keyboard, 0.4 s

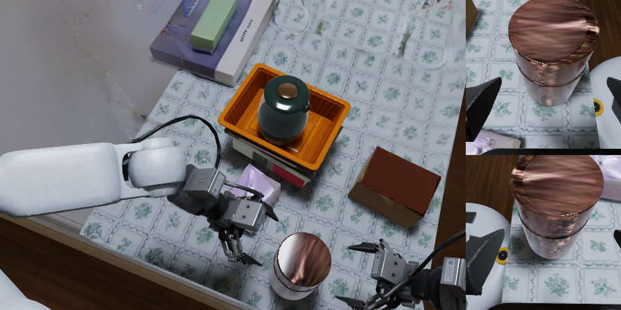R 212 809 151, -70 66 27, 36 0 93, 98. L 73 810 209, 69 67 -28, -37 0 -93, 98. Camera 1010, 0 89 45, 100 0 0

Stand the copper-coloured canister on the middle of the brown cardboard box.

R> a12 f36 w4 L> d12 f35 s6
